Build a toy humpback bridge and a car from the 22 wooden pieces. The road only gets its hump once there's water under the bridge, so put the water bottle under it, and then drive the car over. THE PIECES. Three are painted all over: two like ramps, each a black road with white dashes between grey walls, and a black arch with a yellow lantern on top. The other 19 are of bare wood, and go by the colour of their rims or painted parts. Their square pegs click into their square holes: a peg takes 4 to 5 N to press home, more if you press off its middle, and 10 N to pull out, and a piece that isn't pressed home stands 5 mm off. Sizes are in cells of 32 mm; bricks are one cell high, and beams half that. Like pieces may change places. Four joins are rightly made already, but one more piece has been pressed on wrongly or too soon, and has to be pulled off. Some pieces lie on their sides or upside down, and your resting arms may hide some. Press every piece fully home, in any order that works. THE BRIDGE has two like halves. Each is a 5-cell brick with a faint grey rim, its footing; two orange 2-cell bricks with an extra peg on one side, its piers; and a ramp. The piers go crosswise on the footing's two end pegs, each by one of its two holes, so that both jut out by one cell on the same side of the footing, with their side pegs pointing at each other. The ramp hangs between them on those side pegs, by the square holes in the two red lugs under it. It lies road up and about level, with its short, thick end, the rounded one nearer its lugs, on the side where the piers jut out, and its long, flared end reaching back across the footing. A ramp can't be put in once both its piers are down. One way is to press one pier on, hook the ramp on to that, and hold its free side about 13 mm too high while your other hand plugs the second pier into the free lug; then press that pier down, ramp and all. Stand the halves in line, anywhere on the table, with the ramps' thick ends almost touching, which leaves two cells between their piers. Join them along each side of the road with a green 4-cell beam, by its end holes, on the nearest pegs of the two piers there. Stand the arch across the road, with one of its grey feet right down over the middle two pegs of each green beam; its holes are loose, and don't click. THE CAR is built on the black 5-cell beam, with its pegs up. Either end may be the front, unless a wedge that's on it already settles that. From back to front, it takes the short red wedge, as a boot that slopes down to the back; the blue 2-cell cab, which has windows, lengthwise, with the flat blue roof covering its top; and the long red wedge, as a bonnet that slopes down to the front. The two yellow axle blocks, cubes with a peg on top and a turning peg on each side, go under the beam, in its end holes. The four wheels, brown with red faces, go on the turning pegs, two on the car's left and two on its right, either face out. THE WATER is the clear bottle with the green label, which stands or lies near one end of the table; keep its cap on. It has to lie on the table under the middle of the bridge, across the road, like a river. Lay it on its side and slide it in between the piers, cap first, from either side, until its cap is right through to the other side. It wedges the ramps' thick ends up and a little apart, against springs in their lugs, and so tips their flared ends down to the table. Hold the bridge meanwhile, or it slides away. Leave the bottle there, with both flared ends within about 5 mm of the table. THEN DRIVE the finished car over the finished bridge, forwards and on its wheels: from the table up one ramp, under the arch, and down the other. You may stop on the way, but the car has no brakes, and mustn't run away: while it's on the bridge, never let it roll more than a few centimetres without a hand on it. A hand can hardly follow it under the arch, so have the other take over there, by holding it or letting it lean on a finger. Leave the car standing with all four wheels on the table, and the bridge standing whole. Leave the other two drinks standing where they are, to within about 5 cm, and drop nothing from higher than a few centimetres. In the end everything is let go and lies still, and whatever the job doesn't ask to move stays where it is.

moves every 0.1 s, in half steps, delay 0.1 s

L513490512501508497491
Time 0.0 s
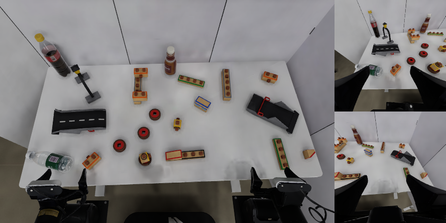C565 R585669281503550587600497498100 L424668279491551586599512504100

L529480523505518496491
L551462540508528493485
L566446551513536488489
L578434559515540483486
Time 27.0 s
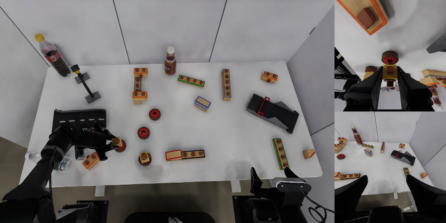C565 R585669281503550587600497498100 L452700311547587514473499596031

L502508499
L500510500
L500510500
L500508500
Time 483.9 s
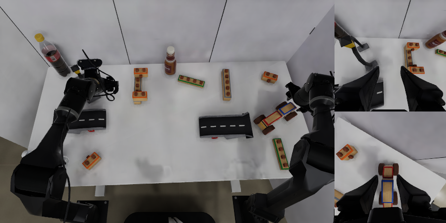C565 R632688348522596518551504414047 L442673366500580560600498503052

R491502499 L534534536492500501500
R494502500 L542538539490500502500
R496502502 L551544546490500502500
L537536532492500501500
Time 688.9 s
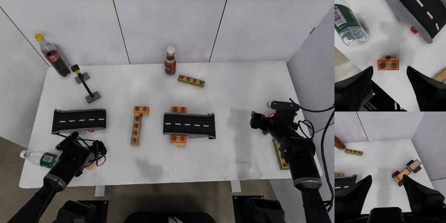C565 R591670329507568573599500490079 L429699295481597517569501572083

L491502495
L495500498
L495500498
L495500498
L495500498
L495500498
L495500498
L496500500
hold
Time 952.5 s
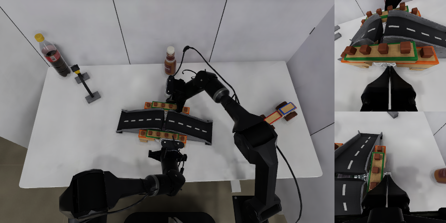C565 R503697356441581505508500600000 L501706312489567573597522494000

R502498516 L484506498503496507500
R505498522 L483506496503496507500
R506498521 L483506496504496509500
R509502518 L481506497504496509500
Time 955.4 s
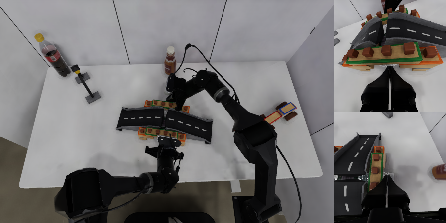C565 R504697358441581508515502599000 L499705315494566575596524488000

R506498521 L482508492499498507500
R509502518 L482508492499498507500
R510504513 L482508492499498507500
R509506511 L482508492500498506500
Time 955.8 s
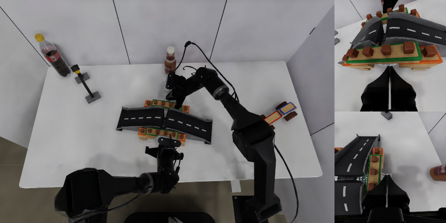C565 R503696360441581507514502599000 L499705315494566575596524488000

R506506510 L482508492500498506500
R506504510 L483508494500498506500
R506504510 L484508493500498506500
R506504510 L484508493500498506500
R506504510 L484508493500498506500
R506504509 L484506493500498506500
R507504508 L484506493500498506500
R504502505 L485506495500498506500
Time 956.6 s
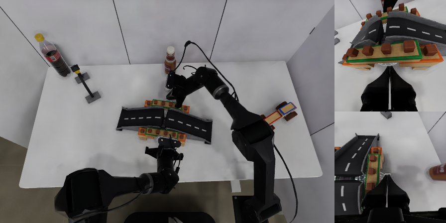C565 R504696361442581507515502599000 L499706315493566575596524487000

R503502503 L483506496500498506500
R503502503 L485506495500498506500
R503502503 L485506495500498504500
L485504495
L486506497
L486504497
L486504497
L486504497
L488504496
L488504496
L488504496
L488504496
L488504496
L488502498
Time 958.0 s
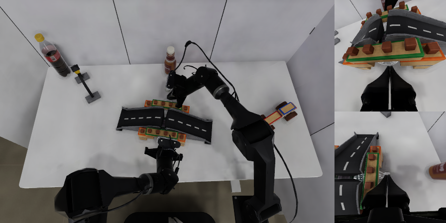C565 R504697361442581508515501599000 L498706314493566575596525487000

L491500499
L494498500
L496498500
L496498500
L496498500
L496498500
L496498500
L496500502
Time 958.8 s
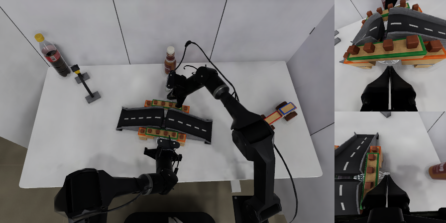C565 R504696361442581508515501599000 L497706314492566575596526487000

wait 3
R498502494 L493484526506498500500
R496506491 L489472548510498498500
R495508489500502500500 L490468554512498497500
R495510483 L495474541510500498500
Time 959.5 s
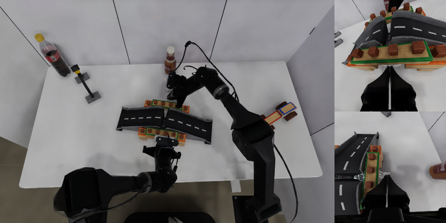C565 R505697361443582507515502599000 L496705317491565576596526489000

R495506483503504501500 L502482525506502500500
R492500486 L505484517
R490500485 L506486515
R490500485 L509496505502504499500
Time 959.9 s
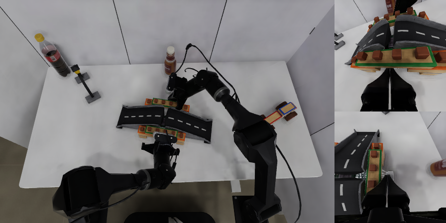C565 R505699360443582510518501598000 L495704319491564577596526490000

R490500485 L509504496498504501500
R490500485 L509504494
R492496490 L509508490497506499500
R492494497 L511514485496506500500
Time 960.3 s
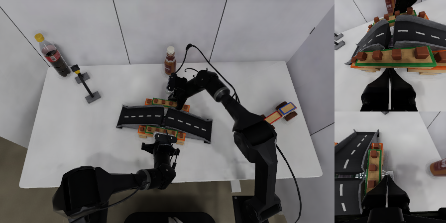C565 R505699360443582510518500598000 L495704319491564577596526490000

R494492500 L510516481494506500500
R494494502 L509514485494504500500
R496494506 L509512490496504500500
R497494508 L508510493
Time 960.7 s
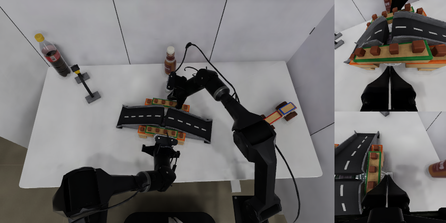C565 R505697361443581510517500599000 L495705317491564576596526489000

R500494511 L507510495
R503494512 L507508497
R503498507 L507508497
L507508497
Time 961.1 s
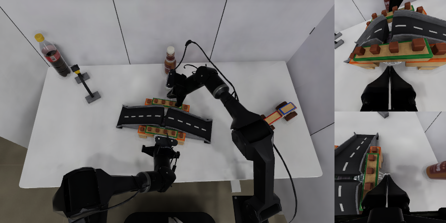C565 R504696363442581510516500599000 L495705316491565576596527488000

L507508497
L507508497
L510508498
L508506499
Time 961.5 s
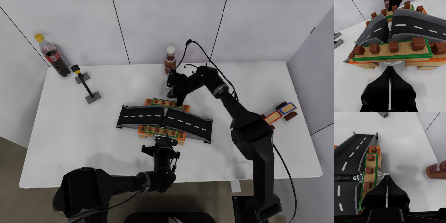C565 R505696363442581509517500599000 L495706316492565576596526488000

L504504500
L504504500
L504504500
L504504500
L504504500
L504504500
L503502501
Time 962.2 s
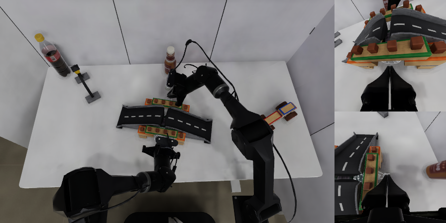C565 R505696363442581509517501599000 L496706316492565575596526487000

hold
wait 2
R502472504503504503500 L498498496491500495500
R501444508508506503500 L495496489484502492500
R516422513510512504500 L492494481475502486500
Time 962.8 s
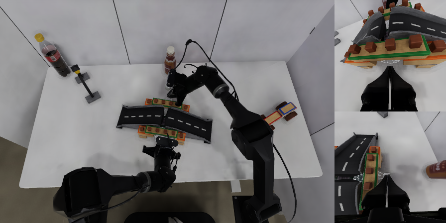C565 R505696363442581510518501598000 L496707315494567574596525486000

R529408514512518504500 L488494477472500483500
R535416512510518503500 L487498479472498485500
R549428508504524500500 L489496479473498487500
R561436506502528499500 L490492476473500487500
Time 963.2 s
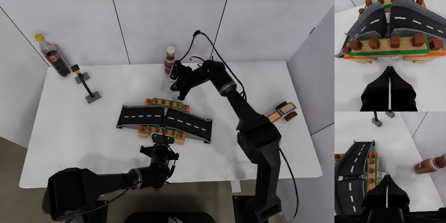C565 R509683365443580518526496597000 L495706312500577564597515483000

R569440504499530498500 L492488475474500485500
R584442500499538498500 L491462471475500486514
R597442495497544499500 L488440470476498488508
R599450490497544499500 L486424493484494492509
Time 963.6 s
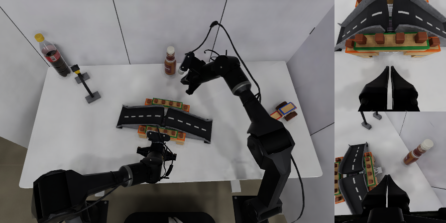C565 R520673367448580529543496590000 L494703308505585552598506481007

R595458489500544500500 L482418518491488495500
R576472491503536501500 L479428528495488498500
R571478488503532501500 L473434539499486498507
R570480487503532501500 L469434547501486497507
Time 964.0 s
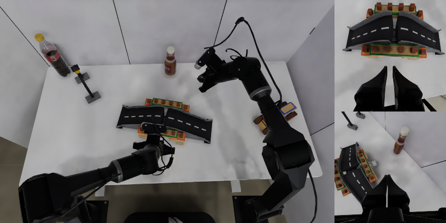C565 R535666365456581539562496578000 L492692310505588548599502486014

R571480484503534501500 L468434554501484497500
R574480481505536502500 L460442562504482498507
R575482478505536502500 L455452566504480498507
R573484477505534502500 L455462564504482498500
